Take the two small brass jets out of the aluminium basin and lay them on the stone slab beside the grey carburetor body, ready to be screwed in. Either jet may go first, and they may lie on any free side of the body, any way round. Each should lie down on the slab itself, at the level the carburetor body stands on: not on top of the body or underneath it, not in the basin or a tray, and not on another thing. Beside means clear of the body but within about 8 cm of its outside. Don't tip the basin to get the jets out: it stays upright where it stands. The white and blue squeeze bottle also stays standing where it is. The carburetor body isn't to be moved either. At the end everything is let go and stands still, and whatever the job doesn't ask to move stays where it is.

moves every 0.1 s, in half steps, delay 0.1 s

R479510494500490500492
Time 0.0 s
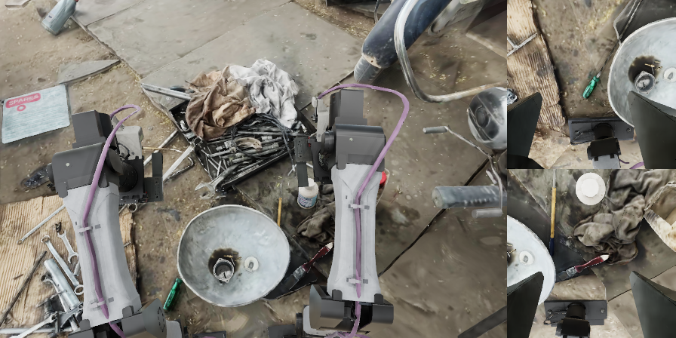C556 R537651345496587550600499508087 L434652335497589546600499508087

R457522491498480500492
R436528483498468500485
R424522479502460500489
R445508480506468501494
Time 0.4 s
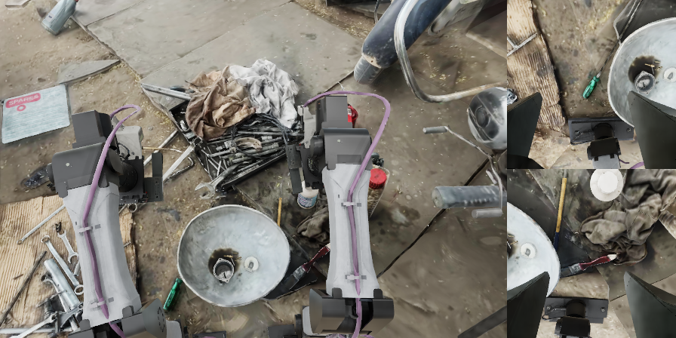C556 R530657344492589544598500518073 L434652335497589546600499508087

R440510482506466501488
R432516480506462501489
R440514482504466503493
R438516481504464503488
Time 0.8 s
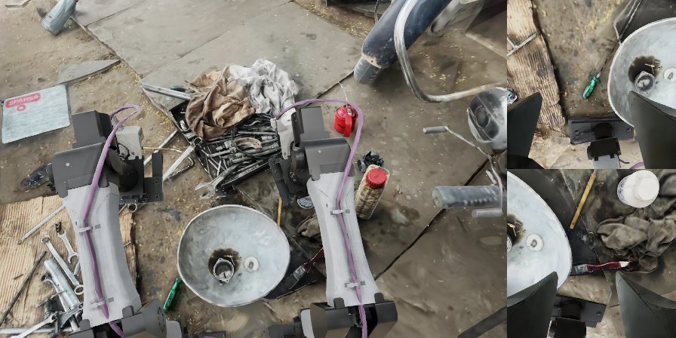C556 R519662341484590541592500538059 L434652335497589546600499508087

R430518482504460503489
R438514481504464503494
R439516479504464503488
R433520478504460503489
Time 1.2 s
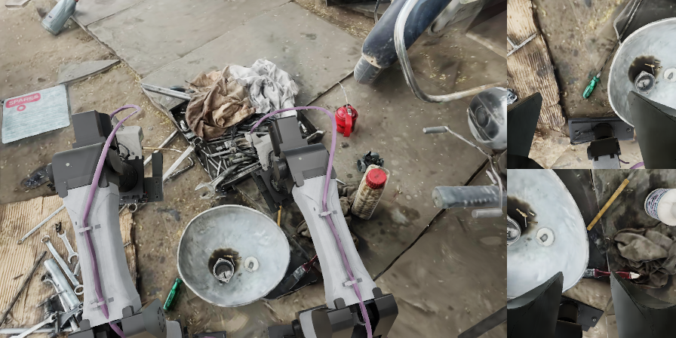C556 R511666339478590537585500552045 L434652335497589546600499508087

R441514480503466505494
R441520480501464504488
R436526481502460502489
R444524482502464502493
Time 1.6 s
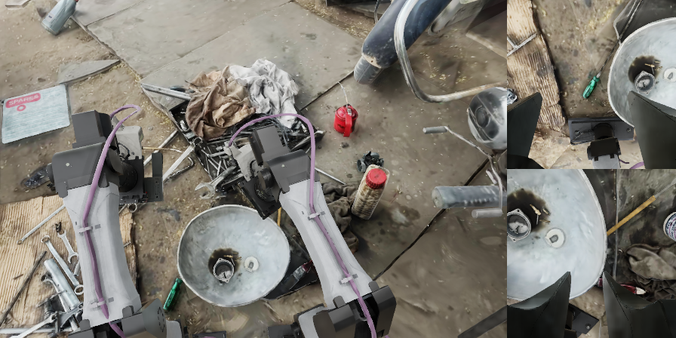C556 R502671337472591531575500567029 L434652335497589546600499508087

R444532482502462502490
R440544484500460502490
R448538483498464502494
R450546483496462501500
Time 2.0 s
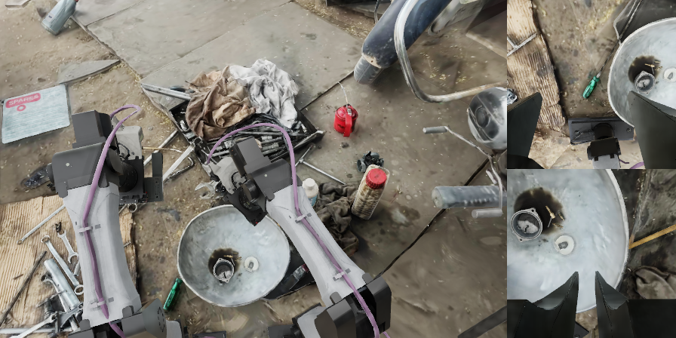C556 R493677334467591526561499579016 L434652335497589546600499508087

R448554485498458502500
R454548484498464500500
R456554482496462499500
R456560486498458500500
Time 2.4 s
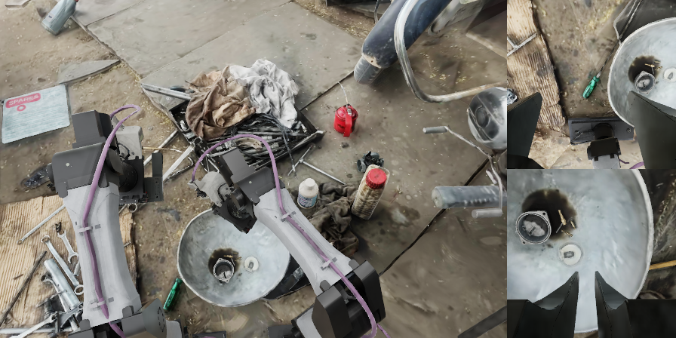C556 R486686332464592518544500590016 L434652335497589546600499508087

R462552487498462502500
R466560484496462499500
R466558488498464502500
R466562486498464502500
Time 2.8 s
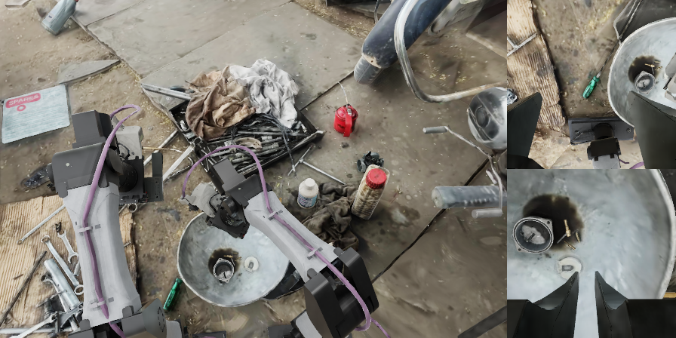C556 R482695332463592512530500595016 L434652335497589546600499508087

R476544486498474502500
R480534488498482502500
R481530493499488504500
R481534491497492504500
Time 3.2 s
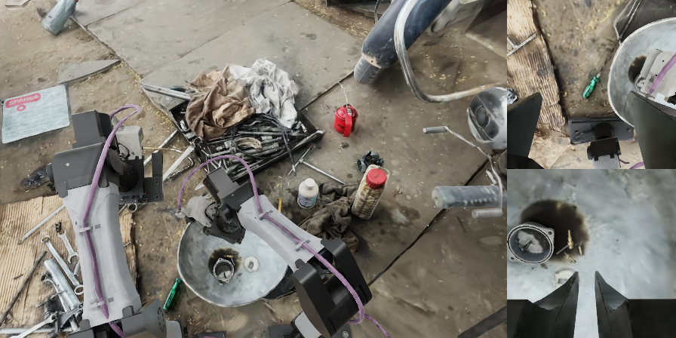C556 R480703331463593508520500598016 L434652335497589546600499508087

R484532487495494503500
R484524489497494504500
R486520489497494504500
R486520489497496504500
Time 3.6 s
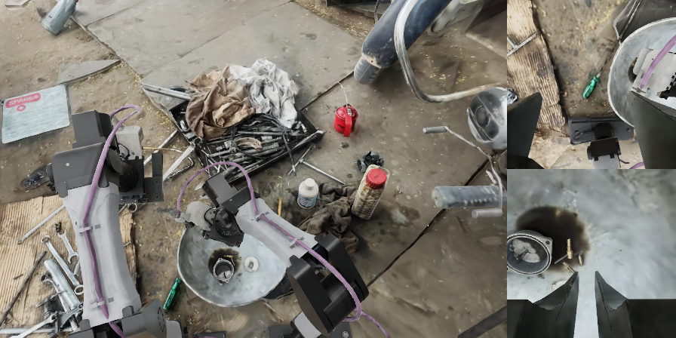C556 R479707330463593507518500598016 L434652335497589546600499508087

R485520491
R486520489
R488514490
R490508490
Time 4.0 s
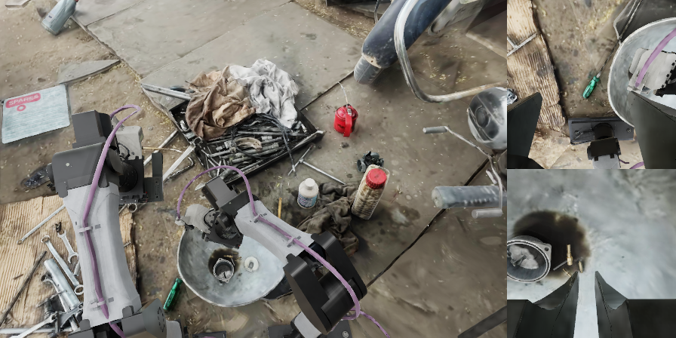C556 R478710330462592507517500599016 L434652335497589546600499508087

R489504494
R489504494
R491504492
R495502495
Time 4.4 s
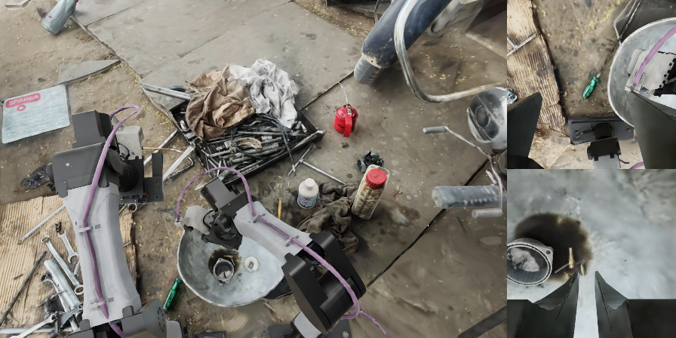C556 R477711330462592506516500599016 L434652335497589546600499508087

R496500497
hold
hold
hold
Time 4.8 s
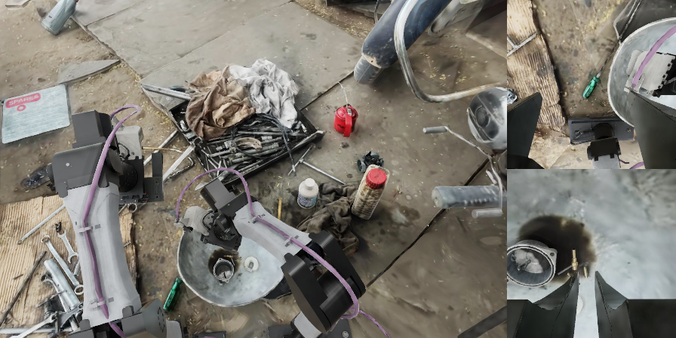C556 R477711329461592505516501599016 L434652335497589546600499508087

R498504498
R497508493
R500510490
R502510488
R502510488
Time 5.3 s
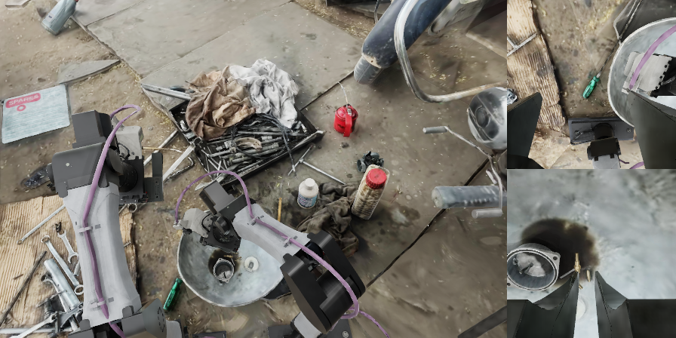C556 R476713328461592505516502599016 L434652335497589546600499508087

R502508490
R502506490
R501506492
R501504492
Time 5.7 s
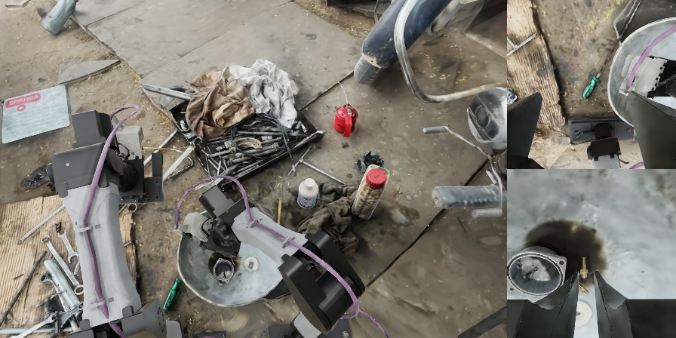C556 R476715326461592504516503599016 L434652335497589546600499508087

R503504496
R504504501
R504504503
R506504503
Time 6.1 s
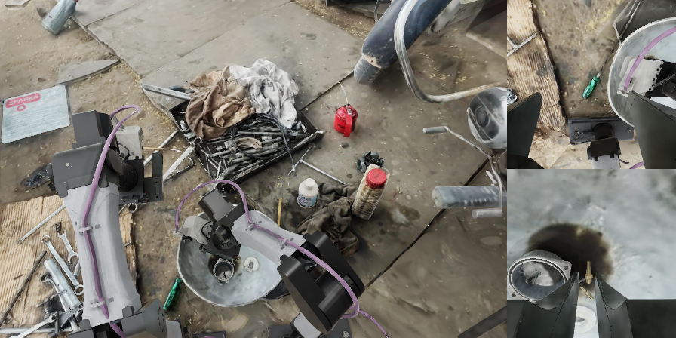C556 R475717325461592504516503599016 L434652335497589546600499508087

R504500503
R504498503
R504498503
R505498505
R506498503
R505496505
R503496505
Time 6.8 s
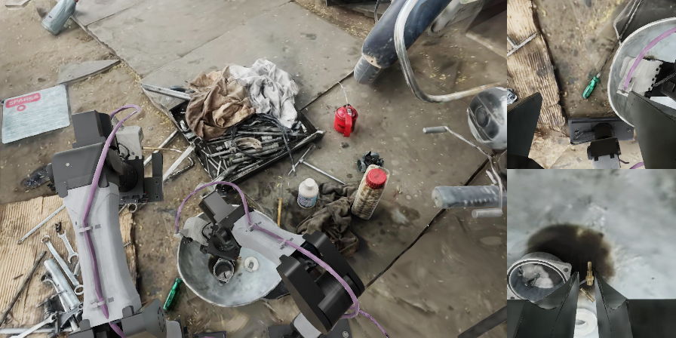C556 R475718325461592504516503599016 L434652335497589546600499508087

R503496505
R501496504
R502496502
R500494502
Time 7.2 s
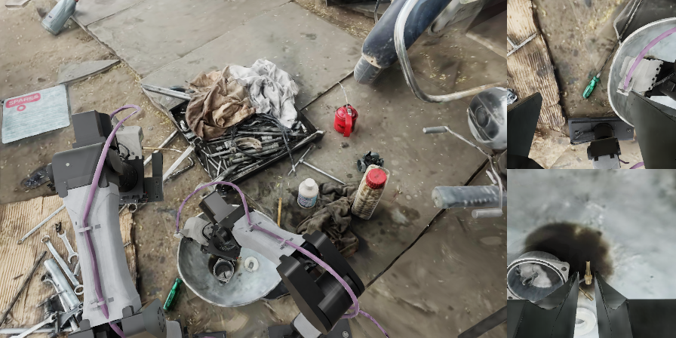C556 R476718325462592505516502599016 L434652335497589546600499508087

R500496502
R500496502
hold
hold
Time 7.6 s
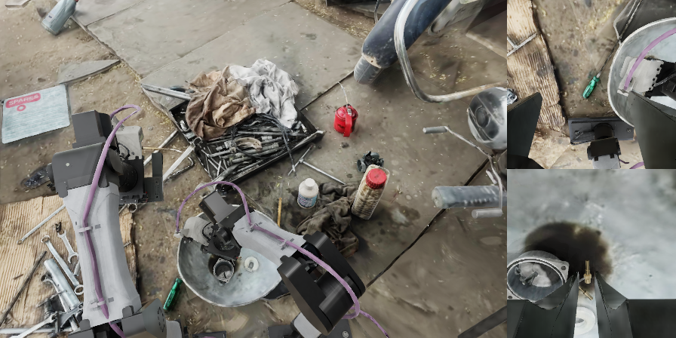C556 R476717325461592505516501599016 L434652335497589546600499508087

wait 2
R502504500
R502506500
R502510498
R502510498
R502512500
R502512500
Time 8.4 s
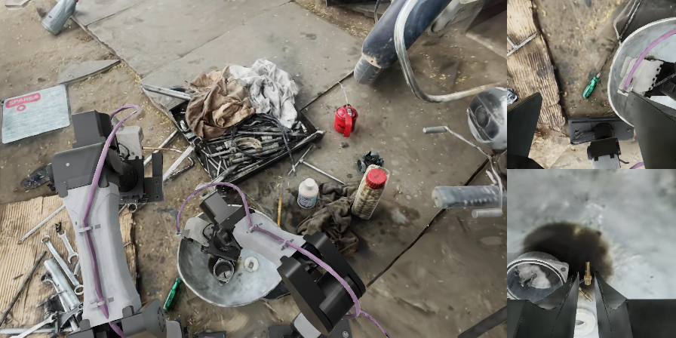C556 R476718325461592506516501599016 L434652335497589546600499508087

R502512500
R502514498
R502516498
R502516498
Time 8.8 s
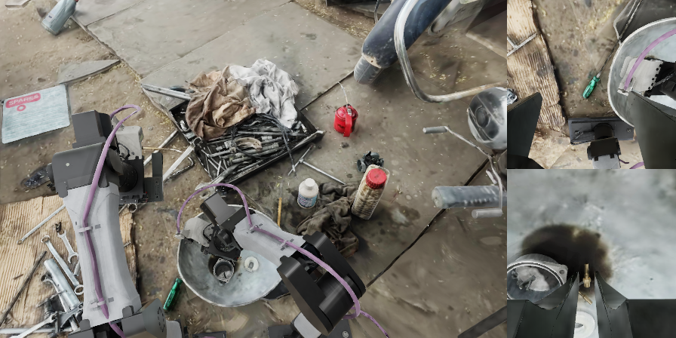C556 R476719325460592506516500599016 L434652335497589546600499508087

R505518497
R500500500500500500500
hold
hold
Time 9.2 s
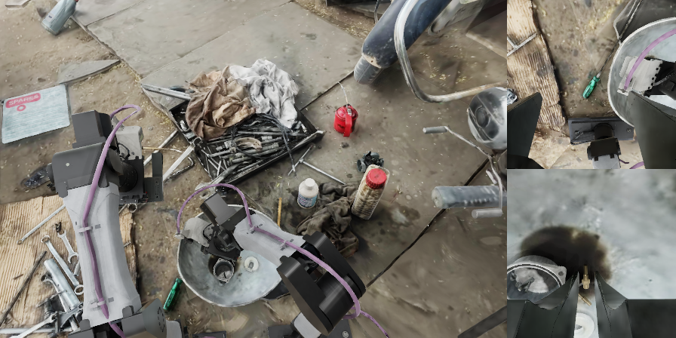C556 R475719326460591507516500599016 L434652335497589546600499508087

hold
R500504500500500500495
R500506500500500500495
R500506500500500500495
R502506498500500500495
R502496498498500500495
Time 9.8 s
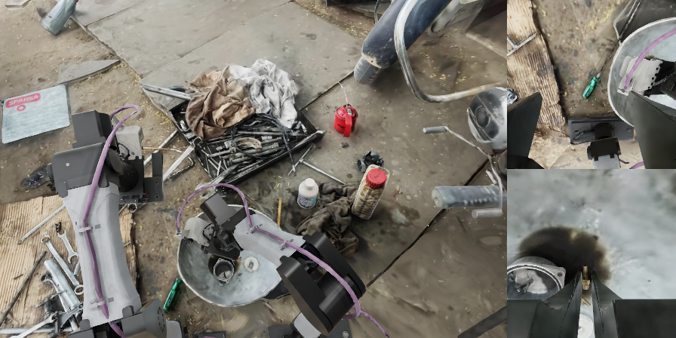C556 R475719326460591507516499599008 L434652335497589546600499508087

R502486498498500500495
R500474498498500500495
R495460503500500500495
R488460512503500505507
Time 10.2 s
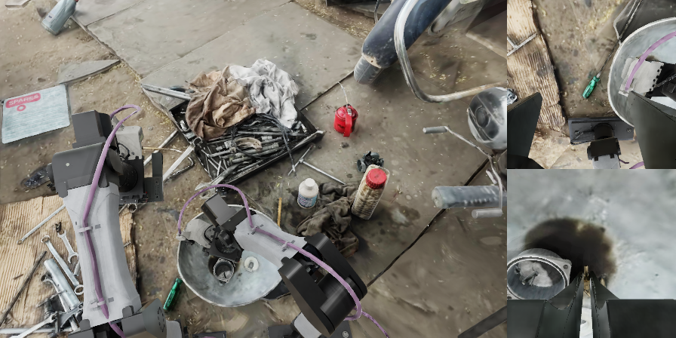C556 R477719324462592505516502599007 L434652335497589546600499508087

R482466519507500507500
R485476516505500505500
R487480514503500505500
R487480514503500505500
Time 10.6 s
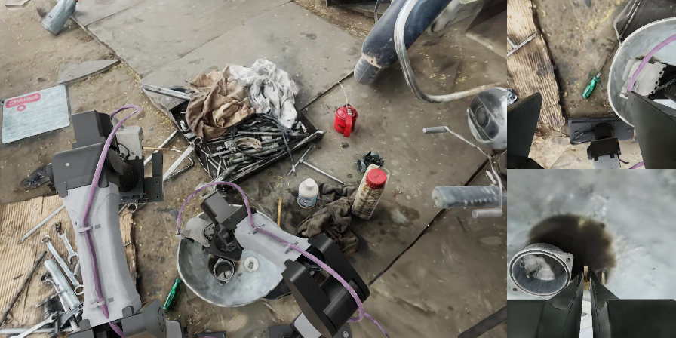C556 R477717324462592505516501599007 L434652335497589546600499508087

R487480514505500505500
R488486510
R493492505
R495494503
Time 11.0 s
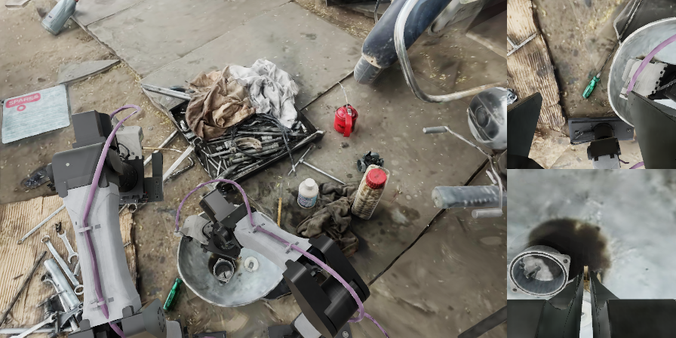C556 R476715325461592506516500599007 L434652335497589546600499508087

R497496504
hold
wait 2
R502470502
R505442505
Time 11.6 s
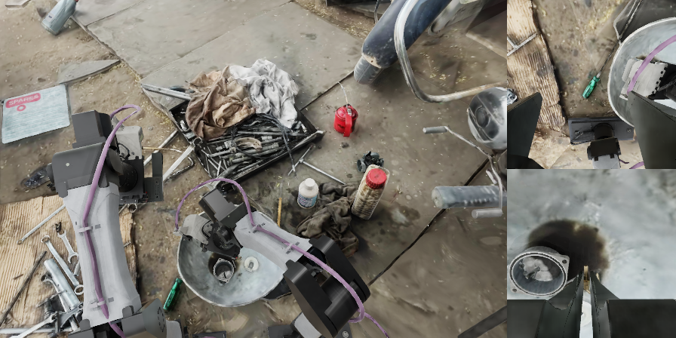C556 R476714325460592507516500599007 L434652335497589546600499508087

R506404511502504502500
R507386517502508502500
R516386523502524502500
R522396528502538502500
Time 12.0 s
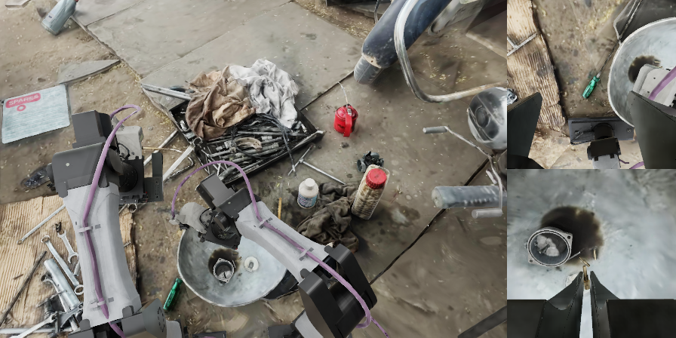C556 R477698326461592507519500598005 L434652335497589546600499508087

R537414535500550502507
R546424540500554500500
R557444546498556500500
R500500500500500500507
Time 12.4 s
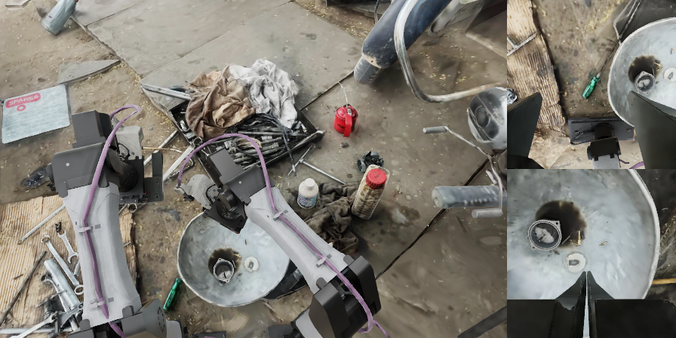C556 R483680333462590519543499590001 L434652335497589546600499508087

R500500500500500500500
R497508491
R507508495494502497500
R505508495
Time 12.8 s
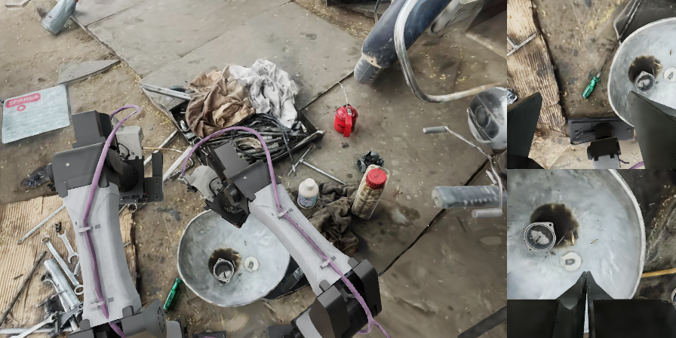C556 R483679334461590521543498590000 L434652335497589546600499508087

R503508496
R503508496
R504534490495498495514
R503558484493494495514
R502586476489492492509
R505600468486490489500
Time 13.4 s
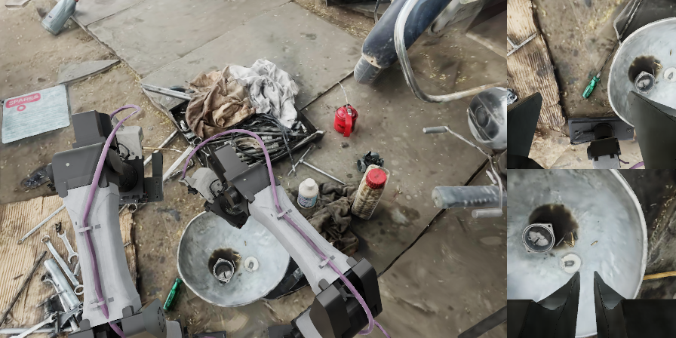C556 R483683334461590520543498590014 L434652335497589546600499508087

R501594468488490490500
R500592467490490490500
R499588469491490492500
R503582470491492492500
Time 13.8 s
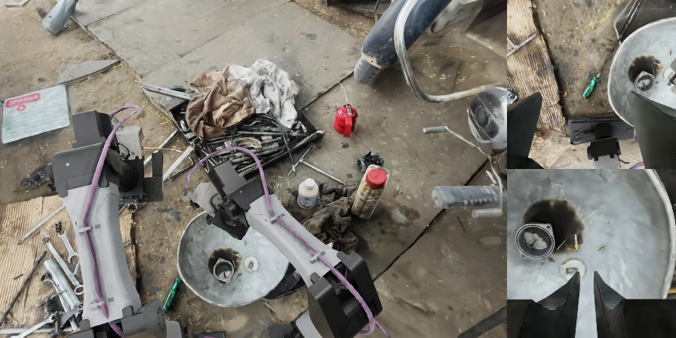C556 R482695331463592516540500592014 L434652335497589546600499508087

R507574473491494492500
R506556477491494492500
R506552477491494492500
R504550478493496493500
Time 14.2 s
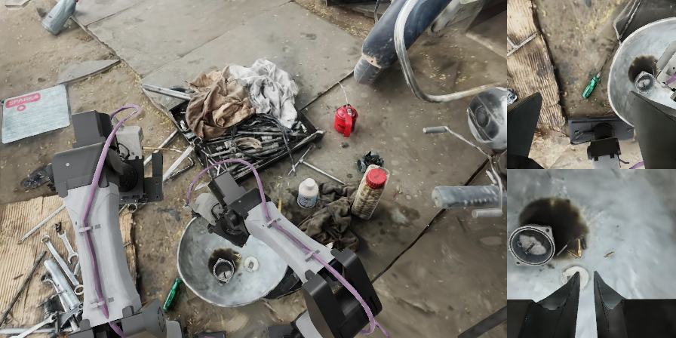C556 R483702330464592515539501592014 L434652335497589546600499508087

R504554476493496493500
R506552477491496492500
R508550479491498492500
R507548481491498492500
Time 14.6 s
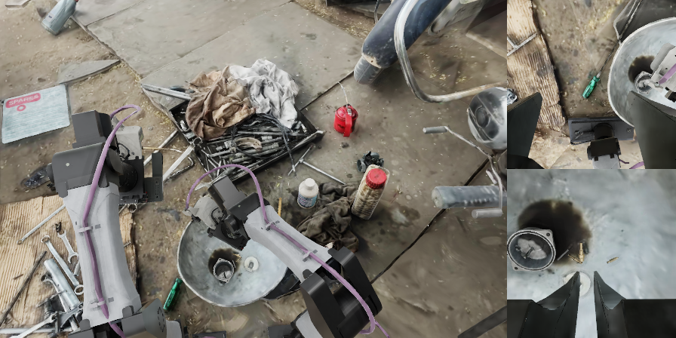C556 R482706329463592515538500593014 L434652335497589546600499508087

R508550479491498492500
R508548479491498492500
R508544477491498492500
R508538479491498492500
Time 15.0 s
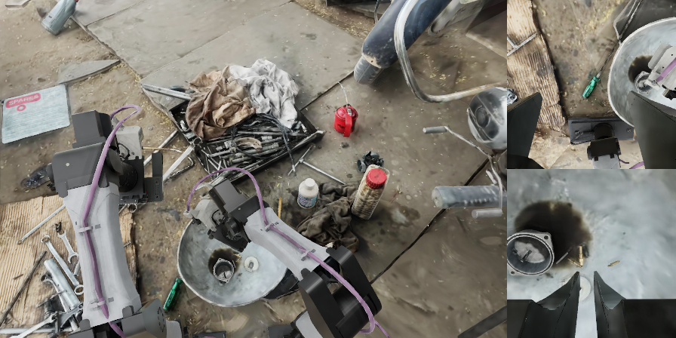C556 R482708329463592515537500593014 L434652335497589546600499508087

R507534481491498492500
R507534481491498492500
R507532481491498492500
R507532481491498492500
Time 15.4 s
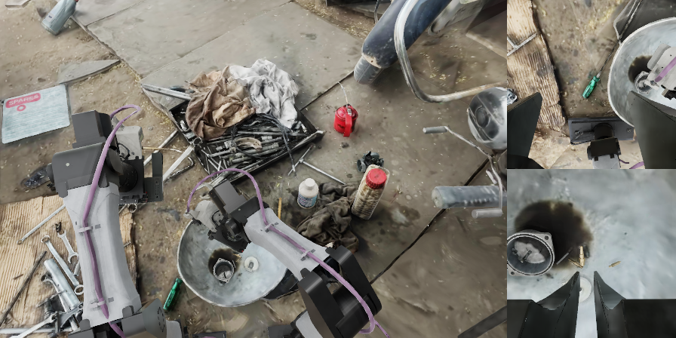C556 R482708328463592514537501593014 L434652335497589546600499508087

R507526485493498493500
R503516492
R502506498
hold
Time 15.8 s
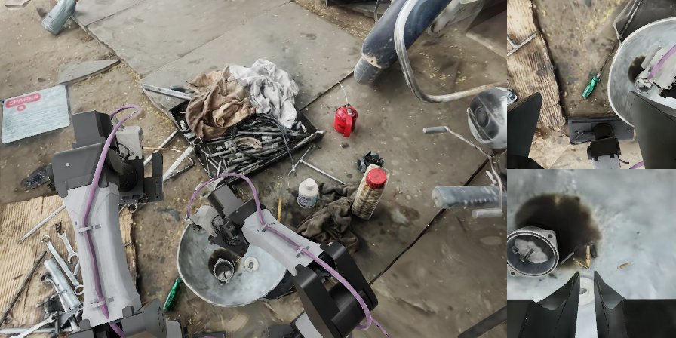C556 R483712326466593510536503593014 L434652335497589546600499508087

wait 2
R500506502
R498512502
R498514500
R498514500
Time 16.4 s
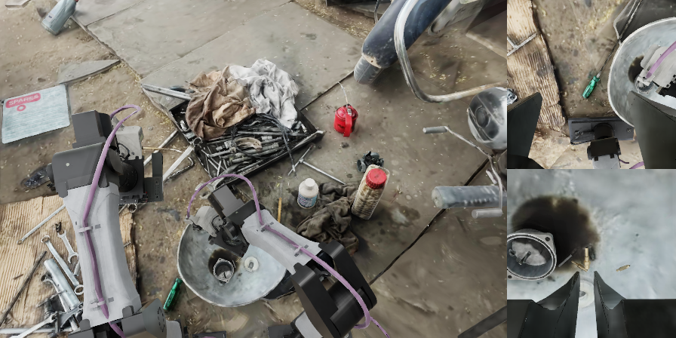C556 R483713326466593511536502593014 L434652335497589546600499508087

R498514502
R498512502
R500514500
R500514500
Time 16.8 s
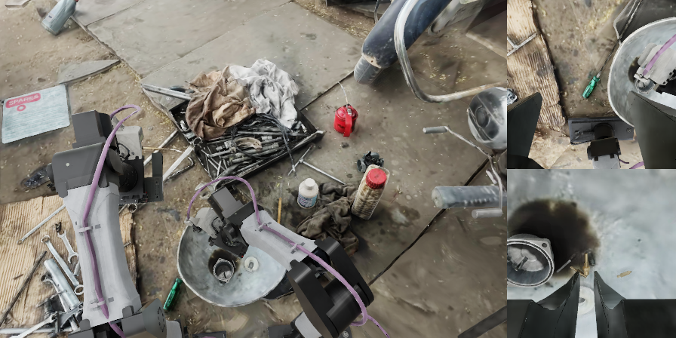C556 R482715327466593511536502593014 L434652335497589546600499508087

R500514498
R500510498
R500506498
hold
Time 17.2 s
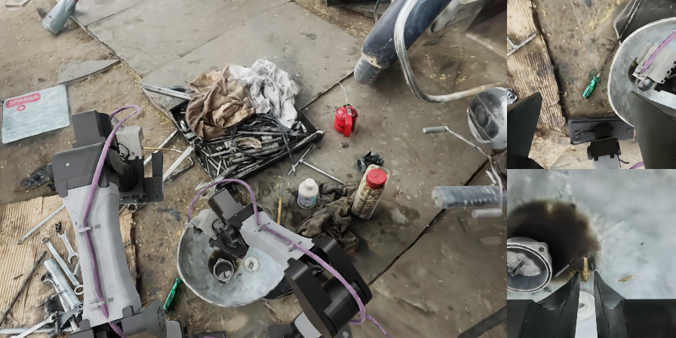C556 R482717327466594511536502593014 L434652335497589546600499508087

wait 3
R500502500
R500506502
R500506500
R502504498
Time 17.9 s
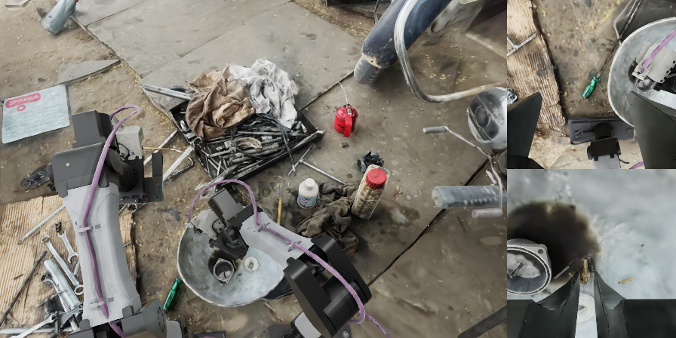C556 R482718327466593511536502593014 L434652335497589546600499508087

R504502499
R504500499
R504502499
R504506499
R500500500
R500500500
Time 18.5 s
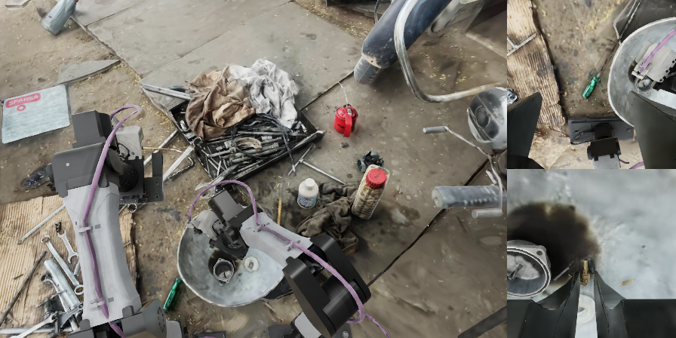C556 R482719327466593511536502593014 L434652335497589546600499508087

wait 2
R500502500500500500495
R500506500500500500495
R500506500500500500495
R502506498500500500495
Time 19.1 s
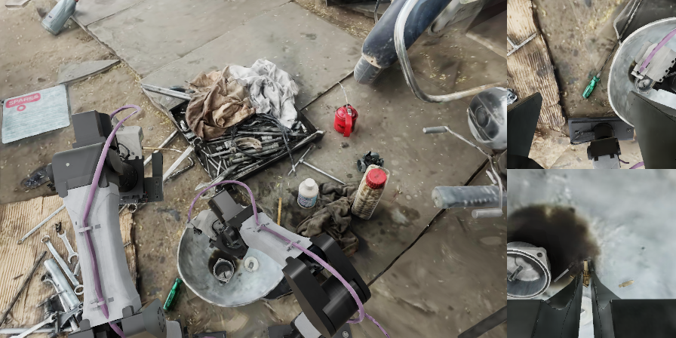C556 R482719327466593511536502593008 L434652335497589546600499508087

R502494498500500500495
R504484499498500498495
R504472499498500500495
R500458502502500500495
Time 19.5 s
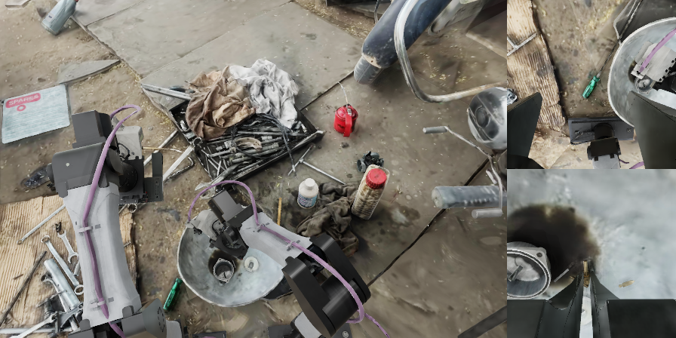C556 R482719326467594510536503593007 L434652335497589546600499508087

R492458511505500505507
R486460520509500508500
R484462520511500508500
R487464518509500508500
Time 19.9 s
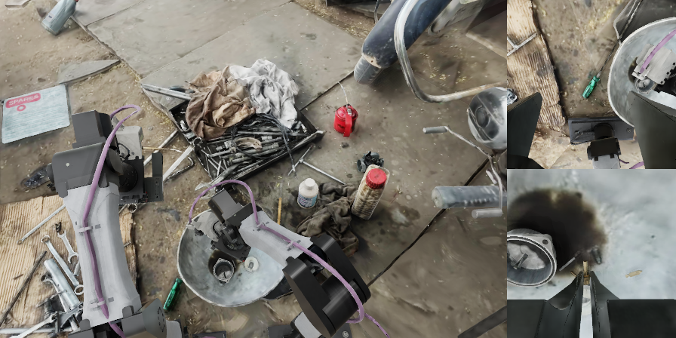C556 R484718324469595507536505593007 L434652335497589546600499508087

R487466518509500508500
R487466518511500508500
R487470516509500508500
R492482509505500505500
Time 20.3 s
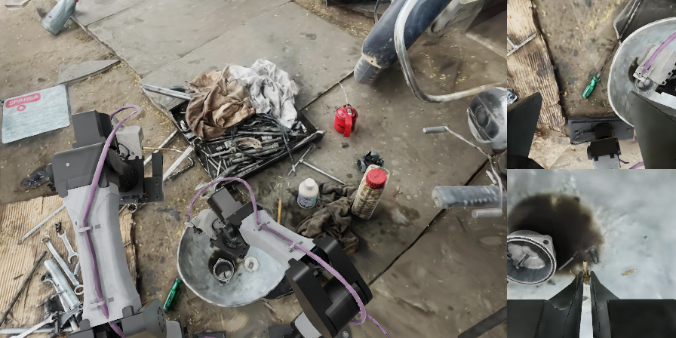C556 R483715326467594509536503593007 L434652335497589546600499508087

R497492506
hold
hold
R504472503
R505446505
